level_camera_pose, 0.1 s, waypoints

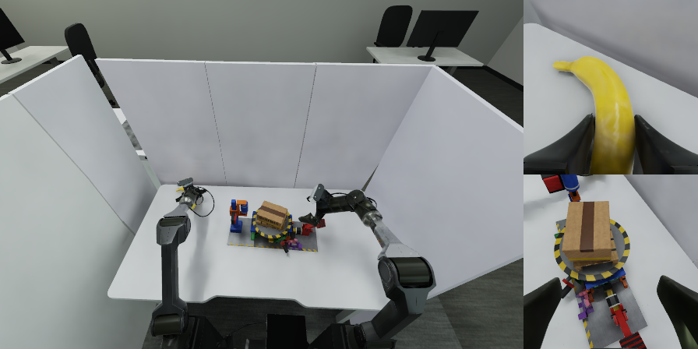R 178 724 484, -65 69 32, 43 -2 90, 99. L -390 929 716, -31 75 59, 89 1 45, 41. Camera 944, 0 73 68, 100 0 0
R544681371435569532543498590099 L403732429469575559589501545041

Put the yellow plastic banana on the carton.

R545680369434568531542499591100 L403732429469574560590501545012
